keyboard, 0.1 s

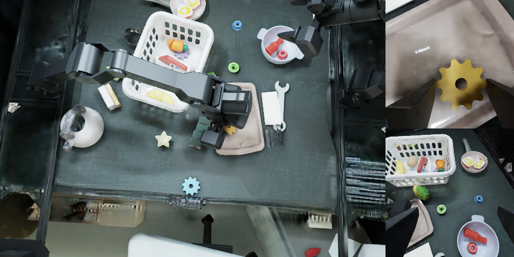R 223 617 387, -65 71 27, 38 -1 93, 86. L 106 871 194, 37 92 -15, -38 0 -93, 49. Camera 896, 0 98 20, 100 0 0

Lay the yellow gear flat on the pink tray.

L> f1 x11
